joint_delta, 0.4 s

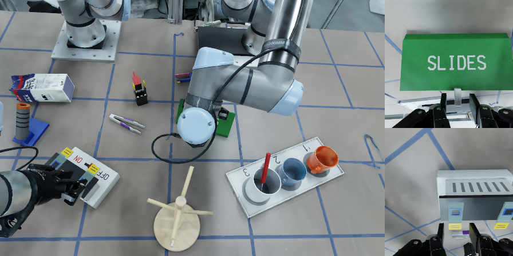R joints 85 -46 54 -72 -78 24, 670 -238 150, -43 25 -87, -51 -86 0, 41. L joints -107 -123 -81 -110 91 0, 412 111 123, -68 21 -70, -29 -96 0, 36. Camera 881 -1 772, -51 8 -86, 2 100 8

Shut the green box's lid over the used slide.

R500500500500500500499 L500505486509500499499
